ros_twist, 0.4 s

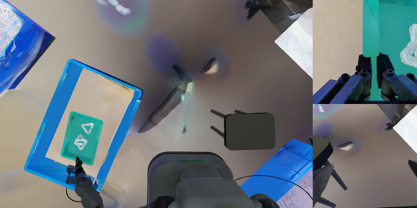R 295 -584 542, 73 38 -57, 46 -89 0, 101. L 3 808 50, 36 39 -85, 92 -30 25, 6. Camera 548 275 1615, -10 -3 -99, 0 -100 3

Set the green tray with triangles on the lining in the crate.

right_twist: {linear: {x: 0.000, y: 0.000, z: 0.000}, angular: {x: 0.00, y: 0.00, z: 0.00}}
right_gripper: {position: 0.101}
left_twist: {linear: {x: 0.000, y: -0.001, z: -0.004}, angular: {x: 0.00, y: 0.00, z: 0.00}}
left_gripper: {position: 0.000}
